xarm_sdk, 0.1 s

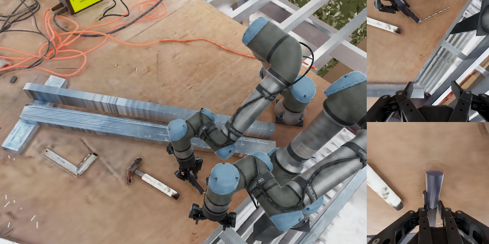R 432 191 39, -25 25 -93, -71 -71 0, 27. L 339 420 253, 0 19 -98, -100 5 0, 88. Camera 393 636 1287, 9 -50 -86, -99 -17 0
right.set_servo_cartesian([432.4, 190.9, 39.5, 179.8, 20.8, -45.0])
right.set_gripper_position(265)
left.set_servo_cartesian([339.3, 419.9, 252.7, 179.7, 11.1, -92.7])
left.set_gripper_position(849)

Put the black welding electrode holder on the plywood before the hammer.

right.set_servo_cartesian([431.6, 190.9, 29.8, 179.7, 20.9, -45.0])
right.set_gripper_position(2)
left.set_servo_cartesian([339.3, 419.7, 252.4, 179.8, 11.2, -92.8])
left.set_gripper_position(847)
